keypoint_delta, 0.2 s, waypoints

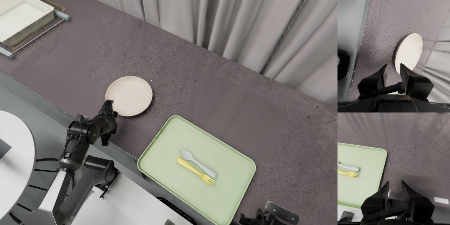R 285 711 26, 26 77 58, 91 0 -41, 29. L -197 730 350, 15 81 57, 14 -59 80, 31. Camera 802, 0 89 46, 100 0 0

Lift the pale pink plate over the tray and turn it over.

R500500500496500501504500498 L502503510499496505492502499
